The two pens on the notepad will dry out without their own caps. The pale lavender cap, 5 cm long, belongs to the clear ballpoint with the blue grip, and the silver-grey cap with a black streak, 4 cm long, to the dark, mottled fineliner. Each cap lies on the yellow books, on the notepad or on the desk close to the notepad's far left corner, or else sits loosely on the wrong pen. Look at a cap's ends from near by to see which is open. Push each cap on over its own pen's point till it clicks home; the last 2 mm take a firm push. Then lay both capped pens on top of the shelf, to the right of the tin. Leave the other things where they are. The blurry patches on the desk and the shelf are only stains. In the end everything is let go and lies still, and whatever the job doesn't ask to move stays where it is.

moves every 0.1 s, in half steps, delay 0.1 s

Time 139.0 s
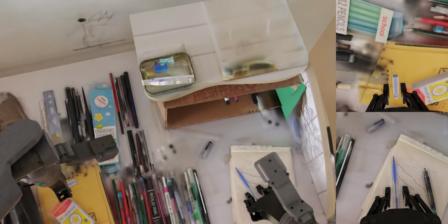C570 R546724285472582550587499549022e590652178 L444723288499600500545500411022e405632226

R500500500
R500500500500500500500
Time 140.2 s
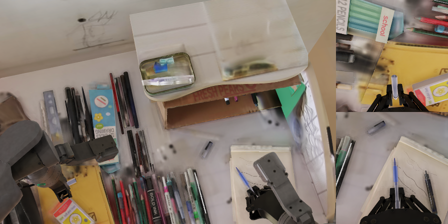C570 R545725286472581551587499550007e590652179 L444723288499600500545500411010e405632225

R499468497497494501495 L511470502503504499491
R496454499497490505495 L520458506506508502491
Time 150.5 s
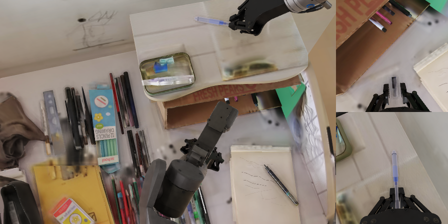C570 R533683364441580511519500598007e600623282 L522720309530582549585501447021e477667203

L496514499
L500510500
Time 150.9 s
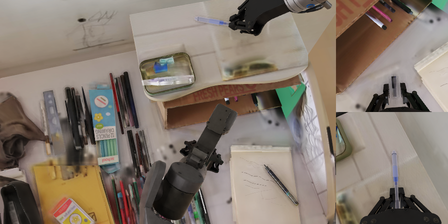C570 R533683364441580511519500598007e600623282 L522722309529582549585501448021e475668203

L498508499e480502508
L497508501
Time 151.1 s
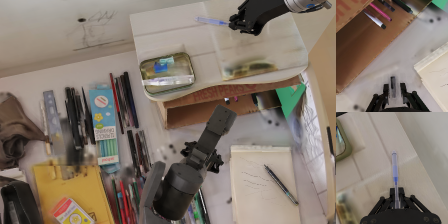C570 R533683364441580511519500598007e600623282 L522723309530582549586500448021e474668203

L500510500
L500508500
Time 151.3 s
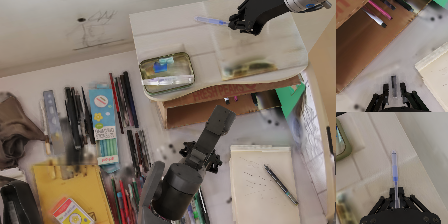C570 R533683364441580511519500598007e600623282 L522724309529582549585501448021e473668204

L500508500
L500510500e482502509
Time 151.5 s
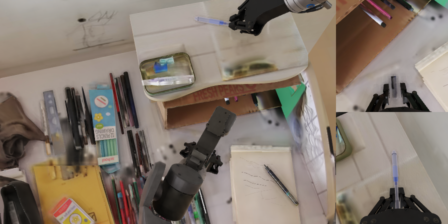C570 R533683364441580511519500598007e600623282 L522725309529582549585501448021e473668204

L500500500
L500500500500500500500
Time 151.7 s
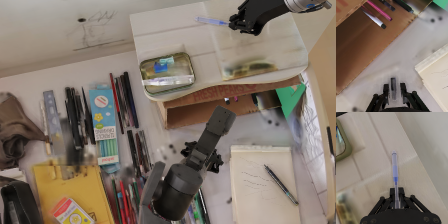C570 R533683364441580511519500598007e600623282 L522725309530581550586500448021e471668204

L502498501
hold
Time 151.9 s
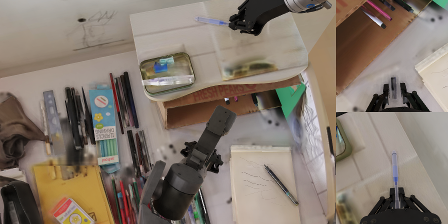C570 R533683364441580511519500598007e600623282 L522724309530582550586500448021e471668205

hold
hold
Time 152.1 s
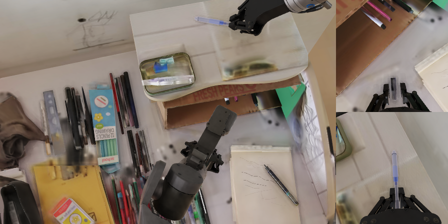C570 R533683364441580511519500598007e600623282 L523724309530581550586500448021e471668205

R500500500500500500516 L500508500500500500479
R500500500500500500516 L500514500500500500479
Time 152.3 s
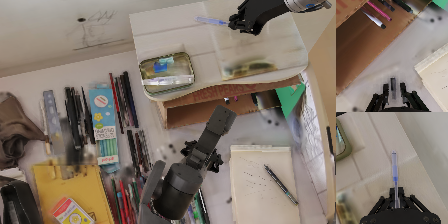C570 R533683364441580511519500598008e600623282 L523724309530581550586500448016e471668205

R500498500500500500512 L498510499500500500490
L498506496497500501492
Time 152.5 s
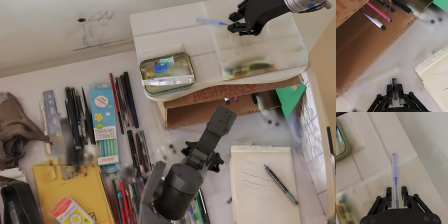C570 R533683364441580511519500598019e600623282 L523725310530581550586500448010e471668205

R500490500 L496498495497500501492e481502507
R500482500 L496488495497500501492e477502509
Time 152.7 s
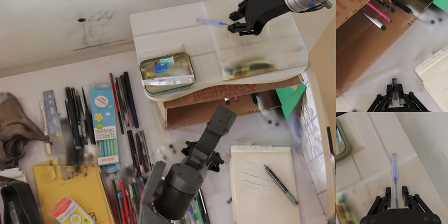C570 R533683364441580512519500598021e600623282 L523725310530581550586500448010e471668205

R502466489502502501500e533486494 L497470498503504502492
R506458477502506501500e552488484 L503452499508508503492
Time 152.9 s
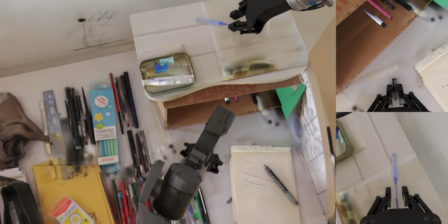C570 R533681364440579512520501598021e601622281 L522724309530582549586500448010e468668206

R520466449501512498500 L502450494516520506492
R521474422502518501500 L501450488520532509492
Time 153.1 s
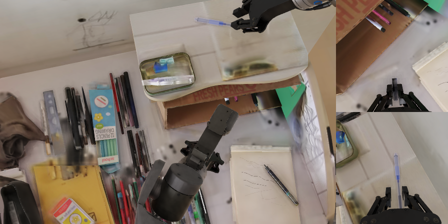C570 R534676361441579514524500597021e608621279 L523719308531580551583502445010e465668206

R529498392502524504500 L497462483525540512492e397488513
R533512373501528506500 L500470486532546514492
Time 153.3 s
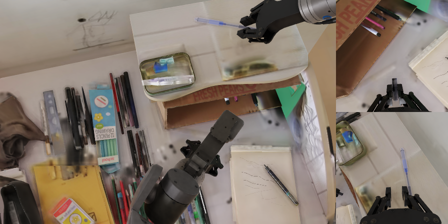C570 R537674353442578520532499595021e617624271 L522714307535577553576510436010e457667207

R538530364498530503500 L499478480533550515492
R538536369497528501500 L498478477532550514492
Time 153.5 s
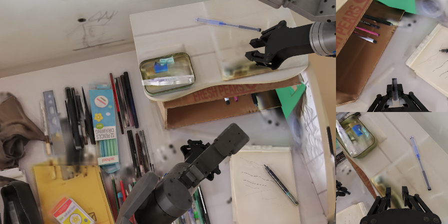C570 R540675341443577528543499590021e626629259 L522712306540573555564521426010e446665208

R538554376495528497500 L497480476532550514492
R539568381492528494500 L497480479532550514492
